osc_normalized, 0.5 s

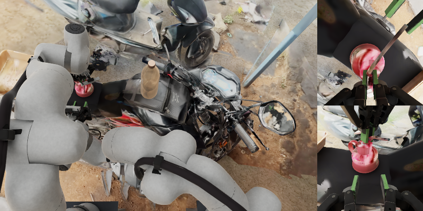R 508 349 934, 92 0 -39, -2 -100 -5, 45. L 625 348 961, -8 19 -98, -55 81 20, 13. Camera 72 1 1928, 40 -3 -92, -1 -100 2

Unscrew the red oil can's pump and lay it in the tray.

[-0.001, -0.002, -0.004, 0.000, 0.000, 0.000, 0.02, 0.005, 0.005, 0.016, -0.007, -0.041, 0.639, 1.00]
